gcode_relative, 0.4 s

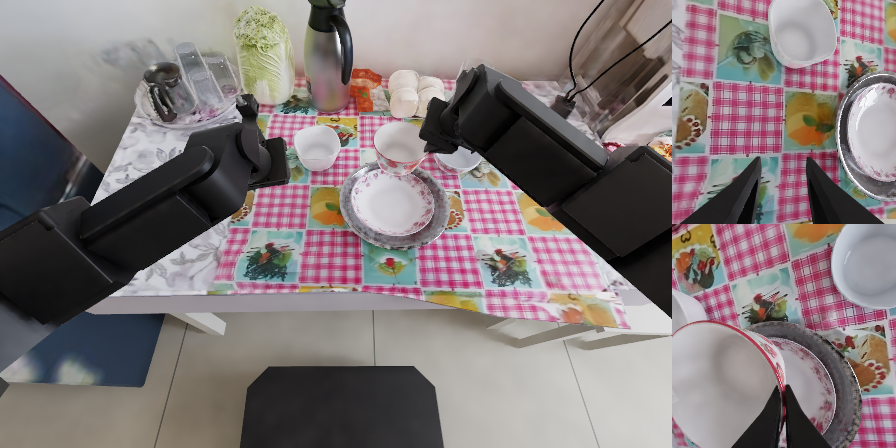R 639 -162 160, 31 18 -93, -25 -93 -27, 3. L 570 127 163, 47 -23 -85, 0 -97 26, 34. Base. Camera 218 25 591, 50 -1 -87, 0 -100 1

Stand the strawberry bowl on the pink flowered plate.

T1 G91 G1 X-45.5 Y8.1 Z-23.2 A0.1 B0.3 C4.6 S0.0
T2 G91 G1 X0.0 Y0.0 Z0.0 A0.0 B0.0 C0.0 S34.1
